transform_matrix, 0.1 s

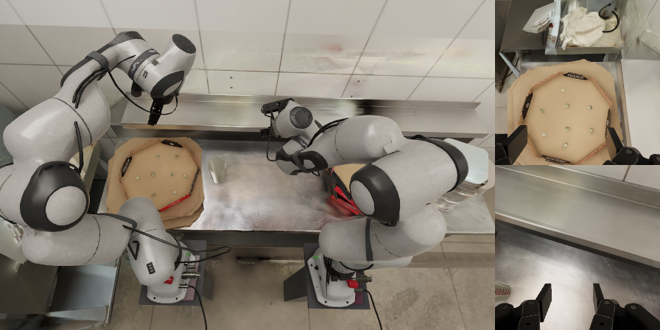R 493 -74 319, 46 14 -88, 31 -95 1, 50. L 446 373 473, 1 48 -88, 100 -2 0, 88. Camera -179 39 1284, 47 -1 -88, 2 -100 2
right matrix: 0.832 0.309 0.461 0.493 0.277 -0.951 0.137 -0.074 0.481 0.014 -0.877 0.319; gripper: 0.050
left matrix: 0.020 1.000 0.012 0.446 0.876 -0.023 0.481 0.373 0.481 0.001 -0.876 0.473; gripper: 0.088

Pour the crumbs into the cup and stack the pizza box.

right matrix: 0.828 0.317 0.463 0.506 0.276 -0.948 0.155 -0.036 0.488 0.000 -0.873 0.301; gripper: 0.051
left matrix: 0.029 1.000 0.009 0.439 0.894 -0.030 0.448 0.406 0.448 -0.005 -0.894 0.514
